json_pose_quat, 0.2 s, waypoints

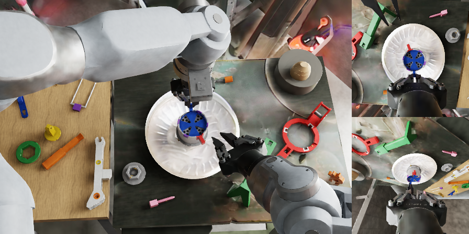R 431 2 173, 62 38 -68, -54 84 -2, 17. L 549 63 77, 5 1 -100, -19 98 0, 8. Camera 92 60 959, 43 4 -90, 8 -100 0
{"right": {"position": [0.431, 0.002, 0.173], "rotation": [0.387, -0.264, 0.878, 0.103], "gripper": 0.017}, "left": {"position": [0.549, 0.063, 0.077], "rotation": [0.025, -0.094, 0.995, 0.002], "gripper": 0.008}}

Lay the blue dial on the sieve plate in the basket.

{"right": {"gripper": 0.018}, "left": {"position": [0.548, 0.062, 0.077], "rotation": [0.022, -0.094, 0.995, -0.001], "gripper": 0.000}}
